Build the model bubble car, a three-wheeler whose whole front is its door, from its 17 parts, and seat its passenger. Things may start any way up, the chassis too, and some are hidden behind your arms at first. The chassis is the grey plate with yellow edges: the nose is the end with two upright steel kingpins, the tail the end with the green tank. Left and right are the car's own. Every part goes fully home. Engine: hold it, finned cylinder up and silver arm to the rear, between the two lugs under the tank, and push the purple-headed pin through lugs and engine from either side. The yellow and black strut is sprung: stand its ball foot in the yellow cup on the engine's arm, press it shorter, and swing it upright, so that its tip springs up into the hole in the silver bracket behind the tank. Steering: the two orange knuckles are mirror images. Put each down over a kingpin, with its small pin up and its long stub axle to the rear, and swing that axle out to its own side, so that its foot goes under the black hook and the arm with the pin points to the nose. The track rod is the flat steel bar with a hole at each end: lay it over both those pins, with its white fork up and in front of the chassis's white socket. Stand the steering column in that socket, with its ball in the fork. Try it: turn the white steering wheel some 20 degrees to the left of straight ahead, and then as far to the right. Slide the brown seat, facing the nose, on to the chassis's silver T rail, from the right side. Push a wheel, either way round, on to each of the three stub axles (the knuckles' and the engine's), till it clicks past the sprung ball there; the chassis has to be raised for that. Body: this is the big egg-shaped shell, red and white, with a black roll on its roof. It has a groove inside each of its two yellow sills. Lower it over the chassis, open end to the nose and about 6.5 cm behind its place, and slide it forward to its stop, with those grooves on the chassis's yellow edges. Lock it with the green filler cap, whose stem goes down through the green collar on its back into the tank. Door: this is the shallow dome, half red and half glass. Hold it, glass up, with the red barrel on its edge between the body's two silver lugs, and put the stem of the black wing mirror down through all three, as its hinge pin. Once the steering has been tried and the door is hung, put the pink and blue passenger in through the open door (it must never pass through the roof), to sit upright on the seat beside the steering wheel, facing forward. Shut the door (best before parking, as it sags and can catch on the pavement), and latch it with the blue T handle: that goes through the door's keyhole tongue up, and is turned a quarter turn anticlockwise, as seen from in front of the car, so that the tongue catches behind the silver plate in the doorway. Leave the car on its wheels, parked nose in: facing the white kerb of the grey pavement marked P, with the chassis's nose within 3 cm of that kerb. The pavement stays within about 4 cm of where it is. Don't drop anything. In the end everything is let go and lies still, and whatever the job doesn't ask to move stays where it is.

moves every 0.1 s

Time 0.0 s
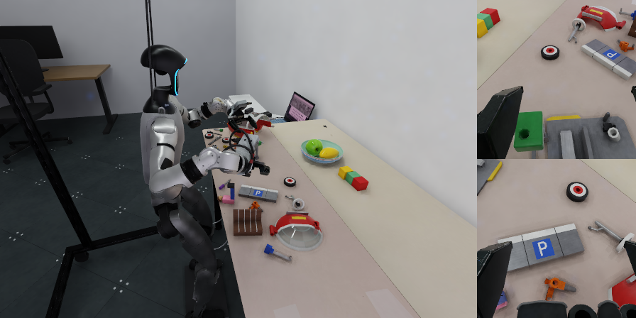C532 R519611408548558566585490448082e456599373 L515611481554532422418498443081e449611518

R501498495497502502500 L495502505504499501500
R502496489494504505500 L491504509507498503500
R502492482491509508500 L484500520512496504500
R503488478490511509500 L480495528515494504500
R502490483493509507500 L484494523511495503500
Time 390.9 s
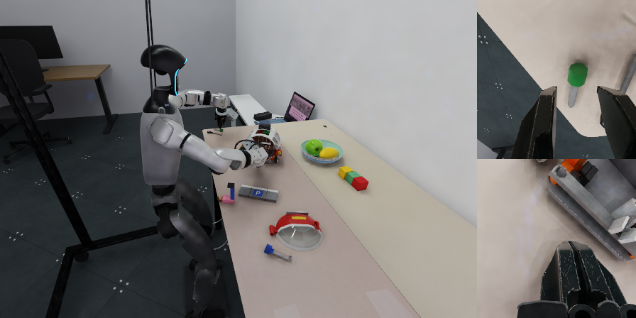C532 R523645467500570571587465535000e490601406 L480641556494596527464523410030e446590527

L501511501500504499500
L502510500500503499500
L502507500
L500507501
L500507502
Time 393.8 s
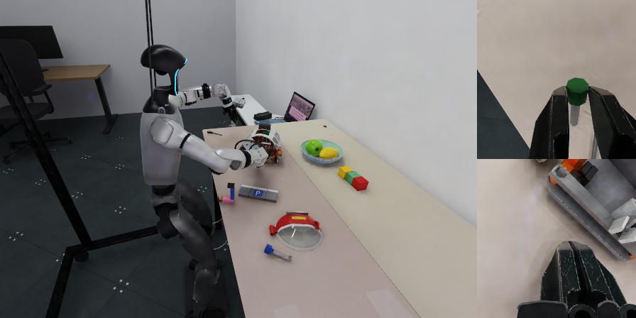C532 R523645467500570571587465535000e490601406 L502628544539592498466512407016e446588527

L531470484491503480490
L531470483491503479490
L531471482491503479490
L530472481490504479490
L530473480490505479490
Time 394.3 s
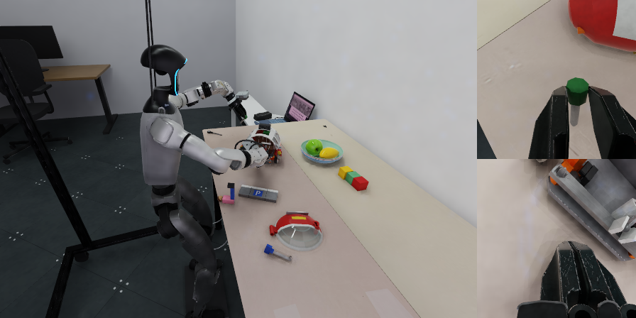C532 R523645467500570571587465535000e490601406 L514618536563576483465508407016e447589527

L529474480490505480490
L529474477490506480490
L528475476490506480490
L527475473490507480490
L526475473490506481490
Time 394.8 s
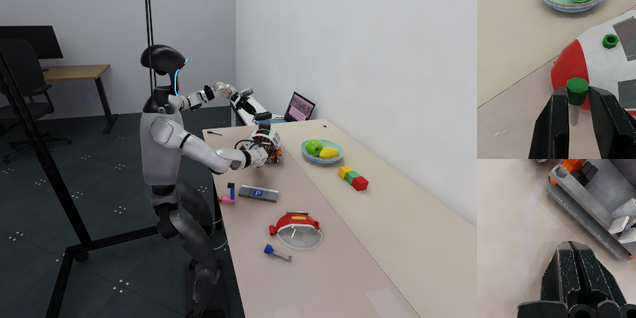C532 R523645467500570571587465535000e490601406 L526610526578553467459504409016e450594525

L524476473490506482490
L520480474491506484490
L516481479493505486490
L510485487496503491490
L508487488497502493490
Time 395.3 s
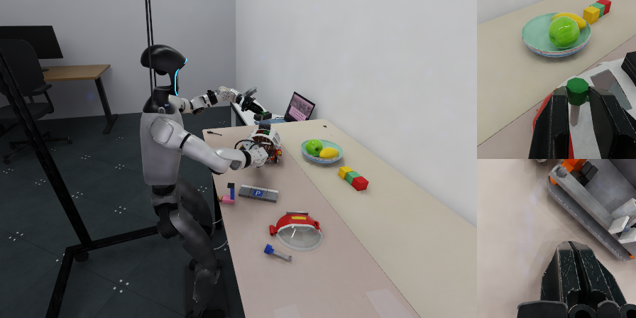C532 R523645467500570571587465535000e490601406 L532606518583535457454501411016e454598522

L508487488497503493490
L509486486496504492490
L507487488497503493490
L506487488497503494490
L506487489497503494490
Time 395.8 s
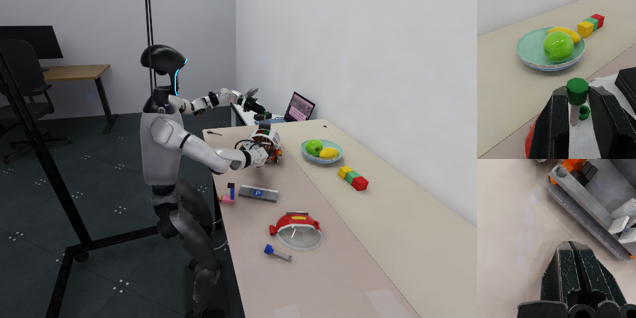C532 R523645467500570571587465535000e490601406 L535604514584528454452500412016e456599521

L506488489497503494490
L506487489497502494490
L504488491498502495490
L503489493499502496490
L502490494500502496490
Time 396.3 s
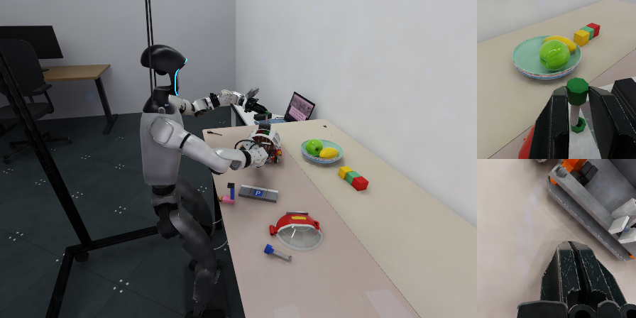C532 R523645467500570571587465535000e490601406 L536603512584524452451499413016e457600520

L502490495500501497490
L502491495500501497490
L501491495
L501493496
L501495497
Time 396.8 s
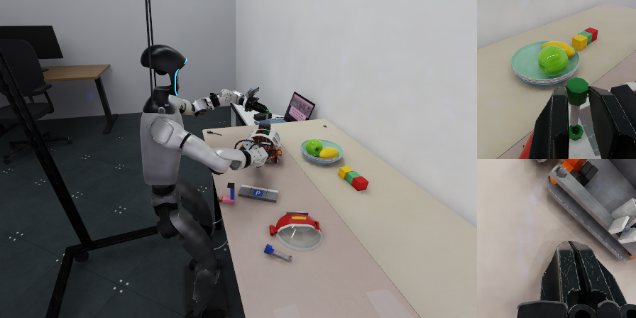C532 R523645467500570571587465535000e490601406 L537601511584522451450501414016e457600520

L501498499
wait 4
L500503500
L500506500
L500508500
L500510500500499501490
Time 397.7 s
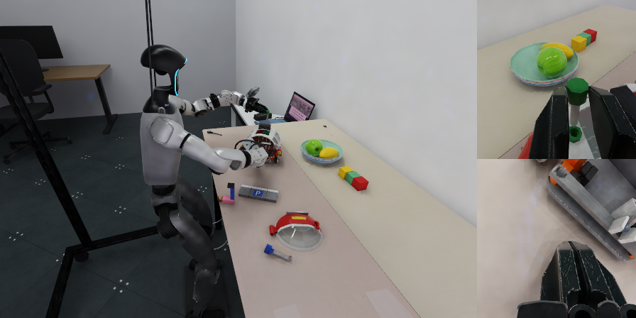C532 R523645467500570571587465535000e490601406 L537602510584521451450500414016e457600520

L500508501
L499505501
L499502500
L499502500
L500502500
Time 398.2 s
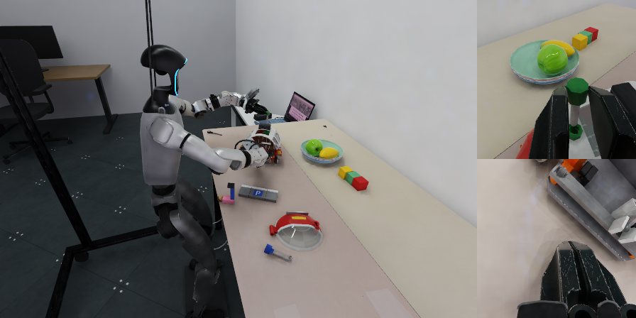C532 R523645467500570571587465535000e490601406 L537603510585522451450500413016e457601520

L499502500
L499502501
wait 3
L500501501
L500502500500499500490
hold
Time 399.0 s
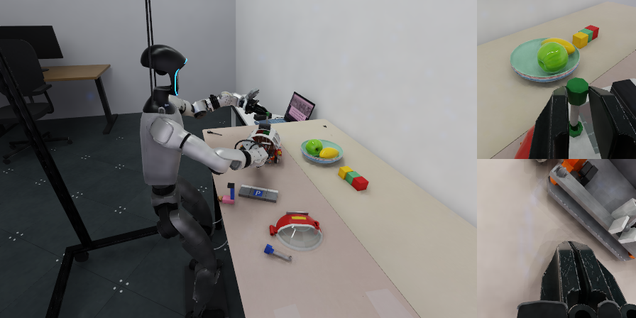C532 R523645467500570571587465535000e490601406 L537604511585522452451500413015e456601520

hold
L501498499
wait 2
L500501499
L500503499
L500504499500499499490
L500505499
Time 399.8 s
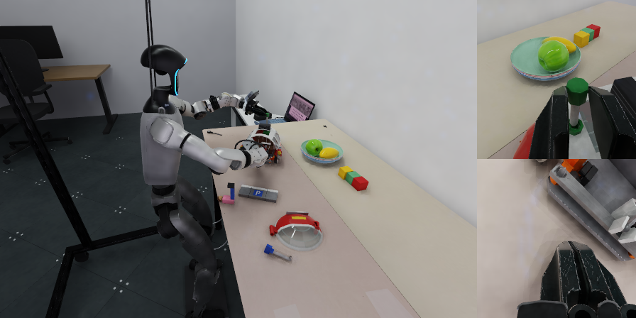C532 R523645467500570571587465535000e490601406 L537605511585522453452500413015e456602520

L500505499
L501504499
L501507500
L500510501
L500512500
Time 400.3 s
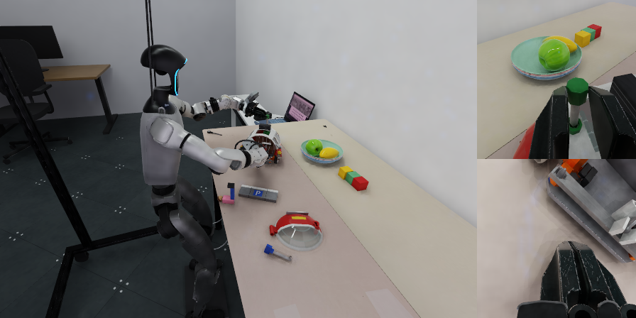C532 R523645467500570571587465535000e490601406 L537607510586521453452500412015e456604519

L500513499
L500514499
L500514499
L500512500
L500512500
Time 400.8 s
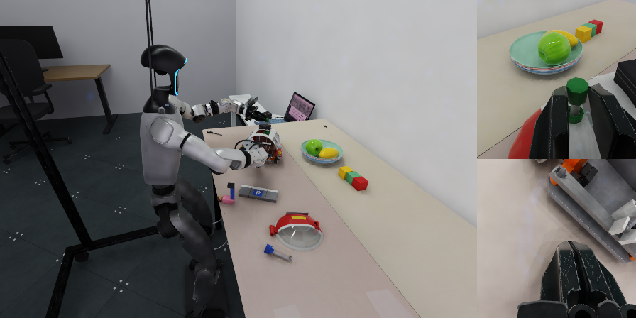C532 R523645467500570571587465535000e490601406 L537612510586521453452500412015e455606518

L500510499
L500509499
L500509499
L499509499
L499510499
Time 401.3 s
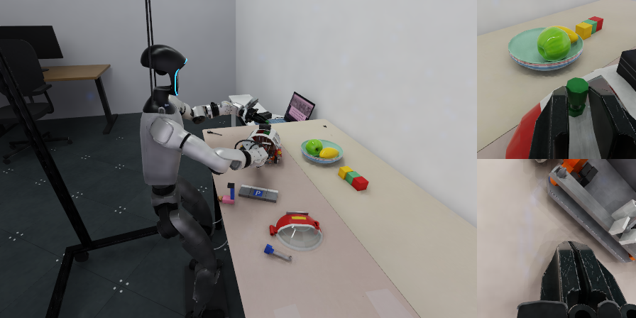C532 R523645467500570571587465535000e490601406 L537614510586521453452500412015e455607518

L499507499
L500505499
L500505499
L500505499
L500505499
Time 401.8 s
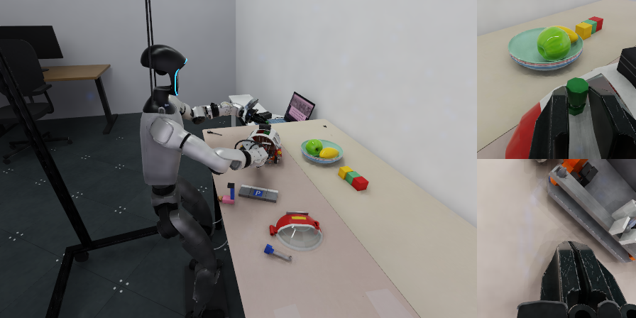C532 R523645467500570571587465535000e490601406 L537615510586520453452500412015e455607517

L500505499
L500504499
hold
hold
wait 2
L500499500500500500514
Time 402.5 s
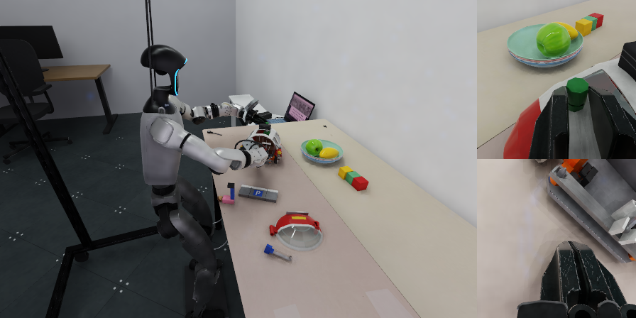C532 R523645467500570571587465535000e490601406 L537616510586522453452500412016e455607517

L500499500500500500512
L500500500500500500509
hold
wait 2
L494498503
L490497505
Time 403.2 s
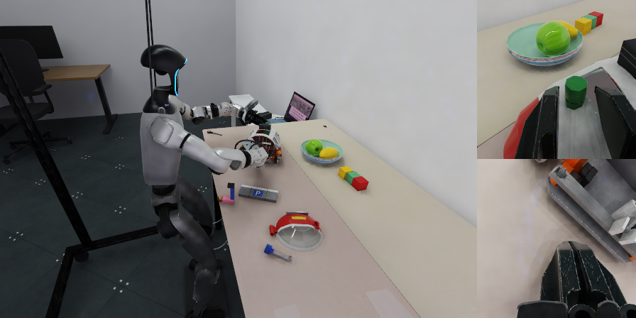C532 R523645467500570571587465535000e490601406 L536617511585522453452501412026e455607518

L489496506
L494494504
L495495504
L494496504
L492497505
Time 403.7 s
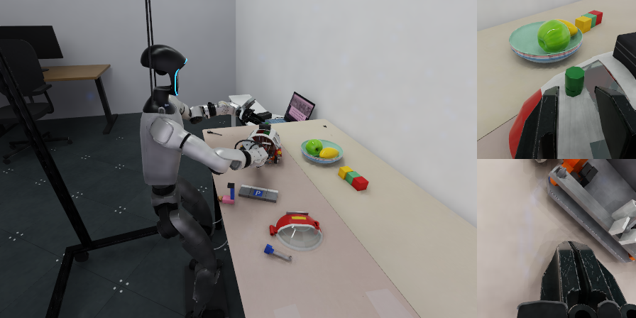C532 R523645467500570571587465535000e490601406 L533616512586522453452501412026e451607519

L492496505
L492496505
L495496504
L497497502
L499498501
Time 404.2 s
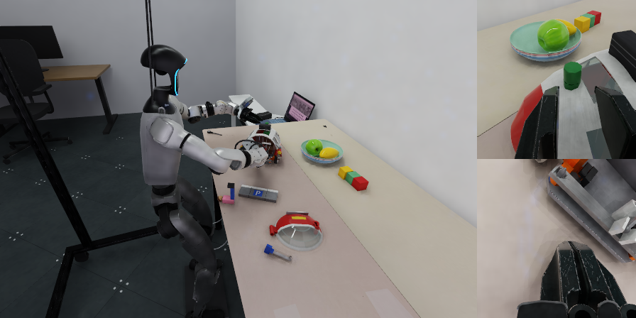C532 R523645467500570571587465535000e490601406 L531615513585522453452501413026e449607520

L499498502
L499498502
L499498502
L500499502
hold
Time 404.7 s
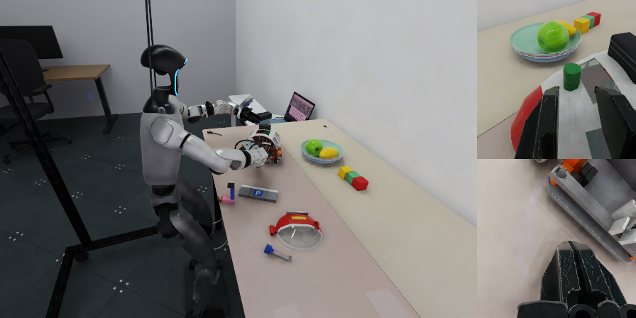C532 R523645467500570571587465535000e490601406 L530615514586522453452500412026e449607520

hold
hold
hold
R505499494501504501500
R510498487501508502500
R516495477503515503500
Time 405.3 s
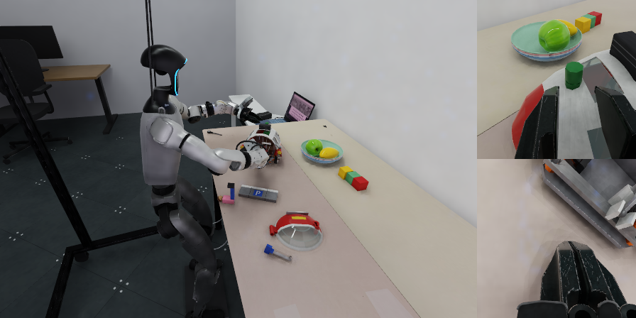C532 R525645464503570571589466530000e490600404 L530615514586522453452500412026e449607520

R520493470505519504500
R519492468506521505500
R519491470507521505500
R518491469507522504500
R517491471508521504500
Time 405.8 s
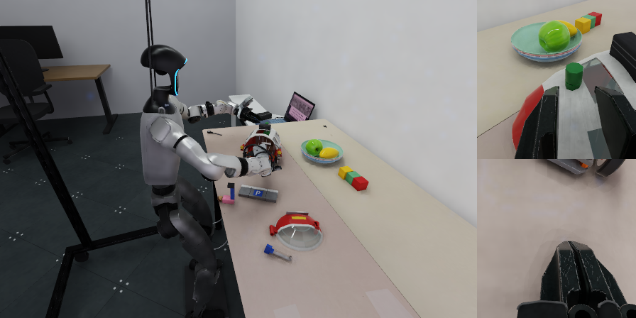C532 R533643449522566572595470498000e486599394 L531615514586522453452500412026e449607520

R515490472509521504500
R514490473510521503500
R511490474510521503500
R510489475511520502500
R509489477511520502540
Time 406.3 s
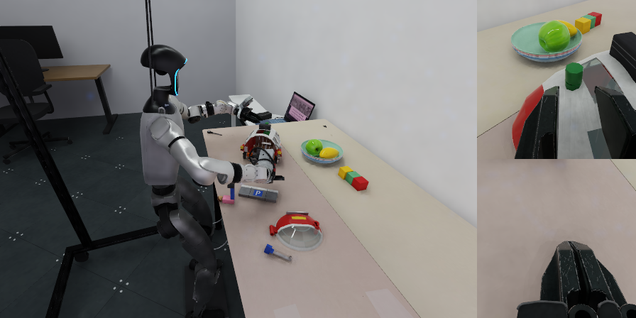C532 R539639436542557570591477464005e480598387 L531615514586522453452500412026e449607520

R508489478512520501540
R505489478512520500538e484503486
R505489477512520499518
R504488476511520498506
R504486474510520497500
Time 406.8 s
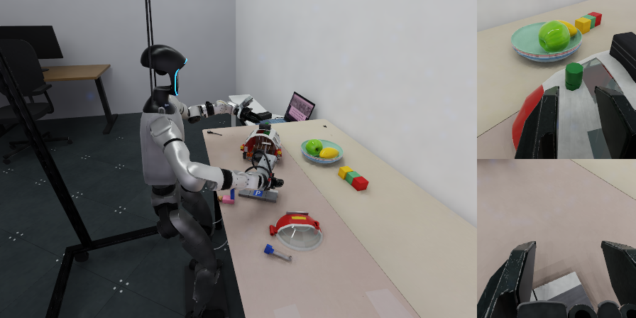C532 R540637425563548562575485435048e473599381 L531615514586522453452500412026e449607520

R500489472509521497500
R499489471509521496500
R497492467507521497500
R495494464506521498500
R493497462504521499500
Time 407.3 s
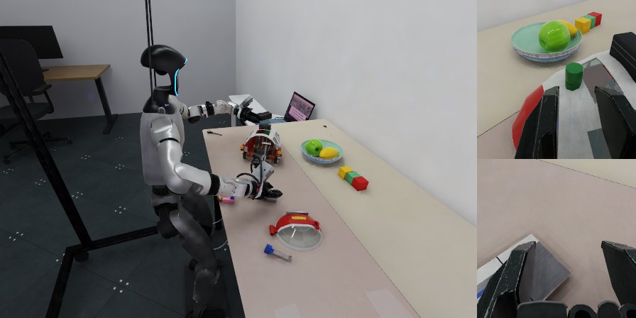C532 R538636410580543542550490414048e466596375 L531615514586522453452500412026e449607520

R491499461503521499500
R494499473502515499500
R492499473501514499500
R489502468500515500500
R488503470500514501500
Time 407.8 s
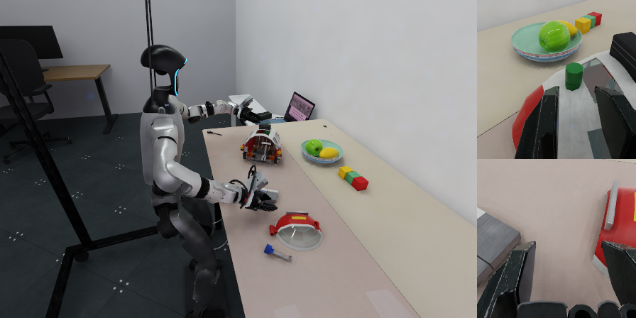C532 R533638396588544520527492404048e460592373 L531615514586522453452500412026e449607520

R488503471500514501500
R486503471499514502500
R485505470499514502500e488495496
R491502482500508501500e491499497
R494499485500507500500
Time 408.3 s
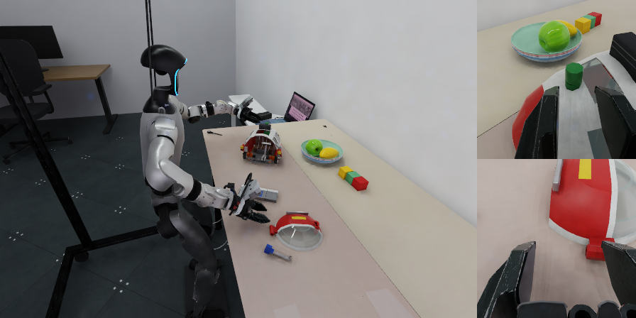C532 R528640385589546504509492401048e457590371 L531615514586522453452500412026e449607520

R493500486498506501500
R490504484498506502500
R492502487499505501500
R493502488499505501500
R494501489499504501500
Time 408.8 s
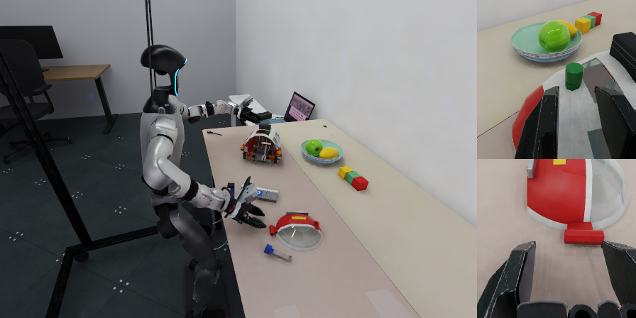C532 R525641380587548497501491400048e455589371 L531615514586522453452500412026e449607520

R494502491499504501500
R494502491499504501500
R494502491499504501500
R494502492
R496501494
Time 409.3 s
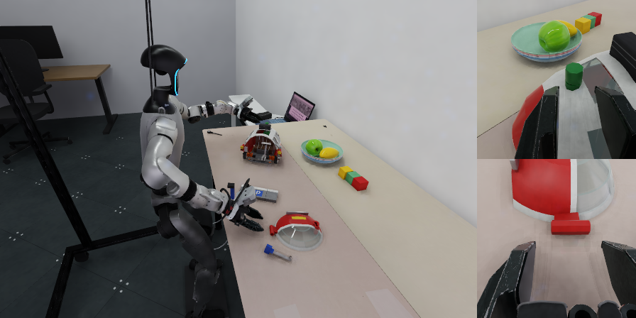C532 R523642378587549492497491400048e455588371 L531615514586522453452500412026e449607520

R497500496
R498500497
R498501497
R498501497
R498501497
R498501498
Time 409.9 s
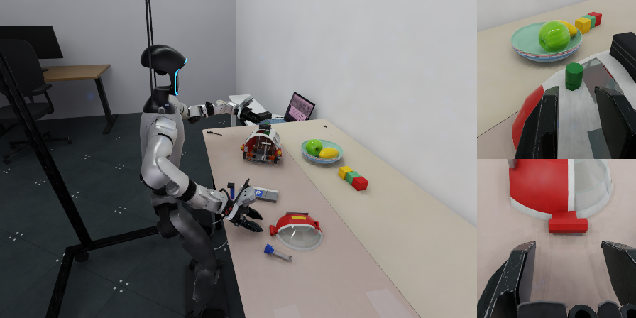C532 R523642377587549492496490401048e455588371 L531615514586522453452500412026e449607520

hold
hold
R506504498
R512507497
R510509497
R506511497498499503500
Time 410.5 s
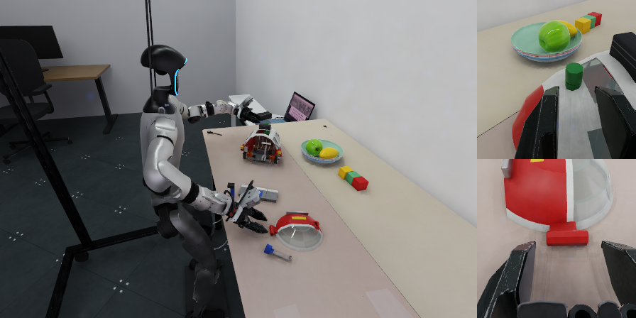C532 R526643376587548492495491400048e456592371 L531615514586522453452500412026e449607520

R506510498498499502500
R508509499
R506509498
R504506499
R504506499
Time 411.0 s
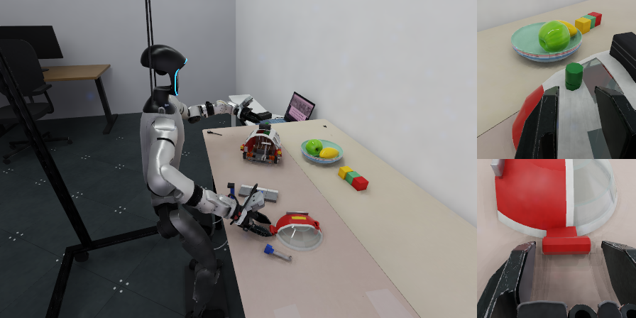C532 R530645376587548492496490401048e457595372 L531615514586522453452500412026e449607520

R505506501
R506507500
R503506500
R501504500499499502460
R499503501499499502460
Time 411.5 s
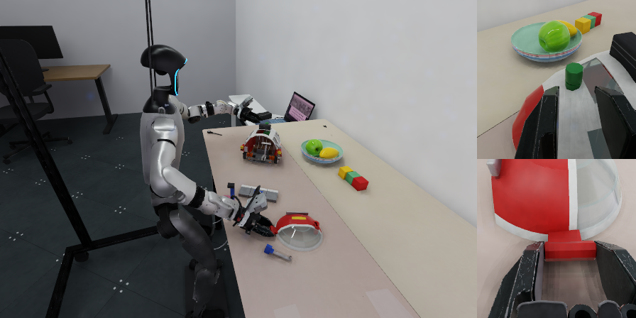C532 R531646375587548492496490401035e458597373 L531615514586522453452500412026e449607520

R500502502500500501465
R500502502500499501465
R500502501499500501465
R499502501
R499502501
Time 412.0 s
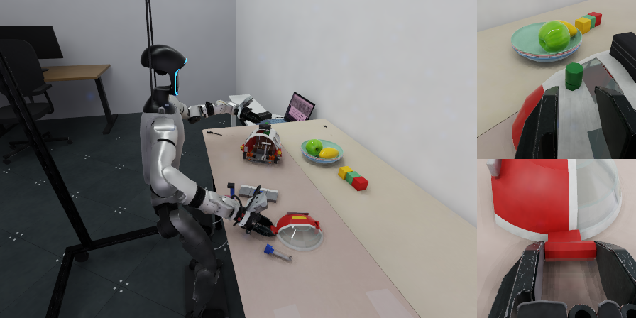C532 R532646376587548491496490401035e458597373 L531615514586522453452500412026e449607520

R499502501
R499502501
R499502501
R499502500
R499502500
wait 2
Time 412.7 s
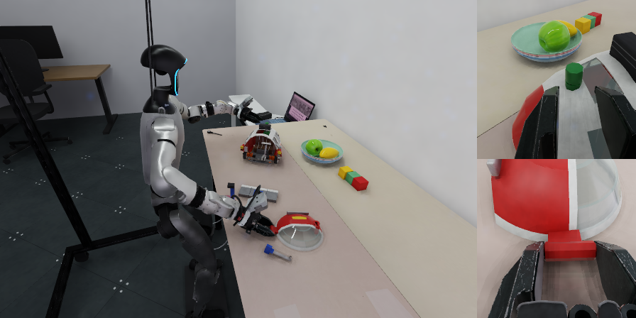C532 R532646376587548491496489401035e458597373 L531615514586522453452500412026e449607521

R499490500 L494489495498502500490
R499479500 L488479490496504500490
R503475515506496499490 L485474478491506499494
R510472528512494496490 L486475469487506498500
R515472534514493493490 L488478468486506497500
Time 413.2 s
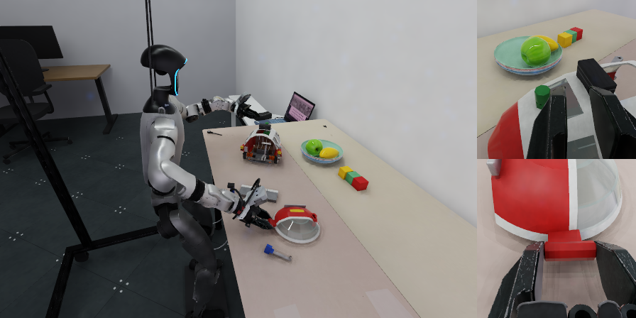C532 R531642381586552499502495400035e458592372 L526606506583515446446493416017e446607522

R513475533513493494490 L491484465486505497500
R511477533514493494490 L494489462487504497500
R509479533514494495490 L494492460488504497500
R509479535515494494490 L494492460488505496500
R508479537515493494490 L494492460487505496500
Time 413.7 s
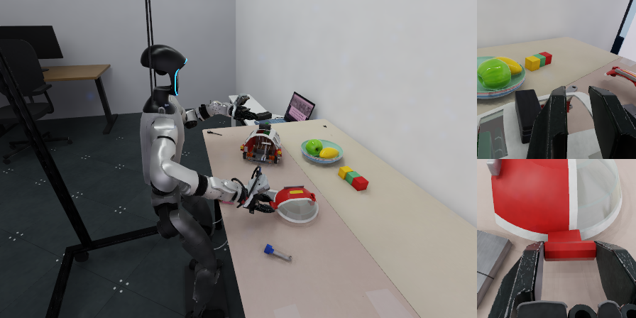C532 R533637395586548517511513402035e459592372 L524601490580499439440481422017e445614517

R506480535514493494490 L495493461488505496500
R505479537515493494490 L494491461488507495500
R505478540516492494490 L494490461488508494500
R504478537514493494490 L494491467489507495500
R503477537514493494490 L493490468490507495500
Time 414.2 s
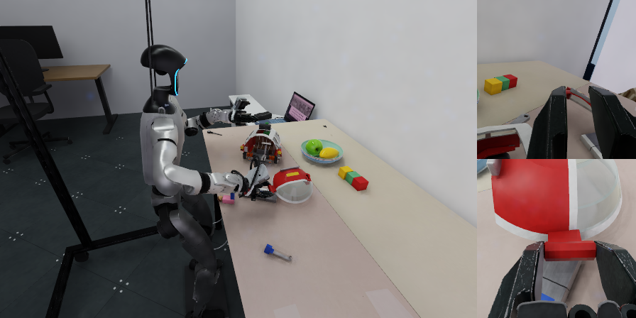C532 R533633411585540535523532408035e460596373 L522596474573481434432473432017e448620510

R501477538514493494490 L492488469490508495500
R501477538514493494490 L493488470490509495500
R499475538513492493490e503515506 L495493481494506497500
R498472538513492493490e504516507 L497498490498503499500
R498470537513492492490 L498502495
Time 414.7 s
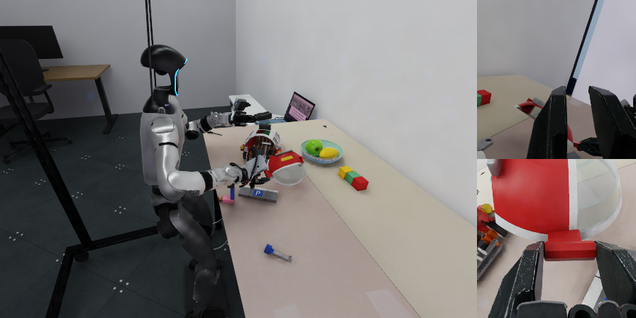C532 R531628427581529551534547419035e462603376 L520592467567471431426471440017e449622506

R499465536513492491490 L498502496
R497465536513492492490 L498501496
R495466535513492492490 L498502496
R493467534513492493490 L499502497
R492466532513492493490 L499501498
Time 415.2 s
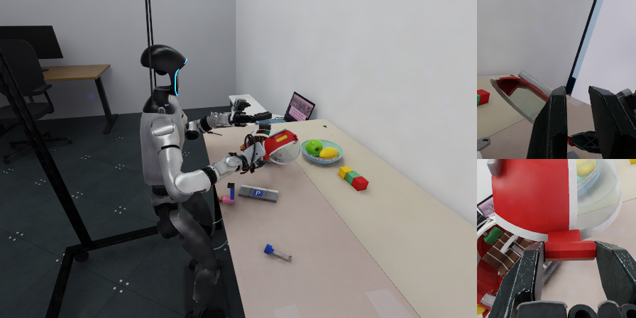C532 R529618442576514564546558433035e465608380 L520592466566471431425471440017e449622506

R492465529512492492490
R495473520509495494490
R495476516508496494490
R495476514508496495490
R494475514508496494490
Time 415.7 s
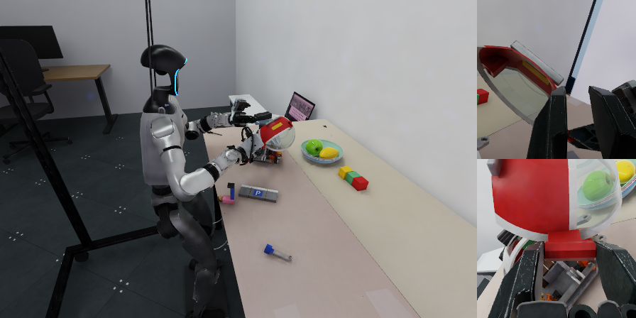C532 R527611451571504571554562443035e468610383 L520593466566471431425471441017e449622506

R495476512508496495490
R496478510507497495490
R497479508506497495490
R497480507506498496490
R497481507506498496490
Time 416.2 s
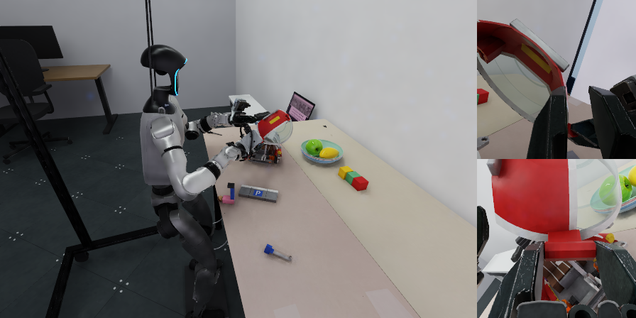C532 R525607454568499573557563448035e469611385 L520593466566471431425471441017e449622506

R497481508506498496490
R497483506506498496490
R498484504505499496490
R499486502504499497490
R500486501503500497490
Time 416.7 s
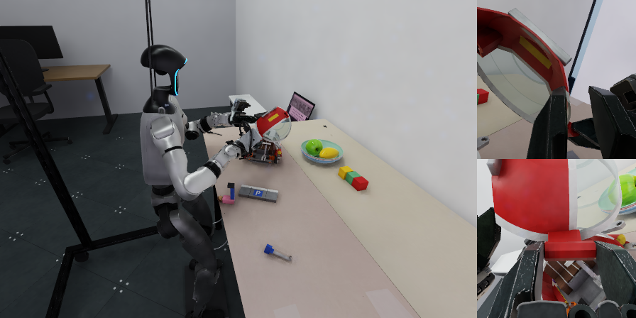C532 R525606456567497575559564450035e469612386 L520593466566471431425471441017e449622506

R500486500503500497490
R500487500504500497490
R500489500503500497490
R501491499503500498490
R501494499
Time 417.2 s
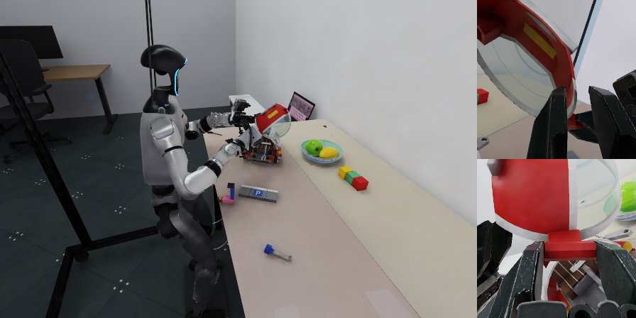C532 R524603457566494575561563452035e470611386 L520593466566471431425471441017e449622506

R501497499
hold
hold
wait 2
L504499495499500499500
L508498491
